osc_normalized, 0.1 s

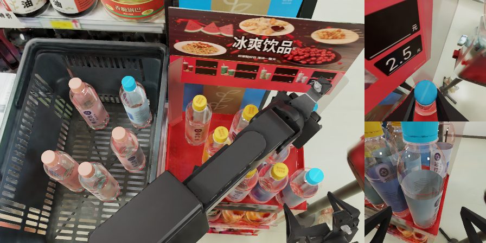R 378 -226 111, 94 1 -34, 1 -100 -1, 99. L 553 -261 201, 35 -74 -57, -90 -43 0, 28. Camera 309 70 870, 39 -10 -92, -24 -97 0

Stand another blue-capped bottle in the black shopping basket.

[0.000, 0.000, 0.000, 0.000, 0.000, 0.000, -0.98, -0.029, 0.025, 0.038, 0.004, 0.000, -0.005, 1.00]
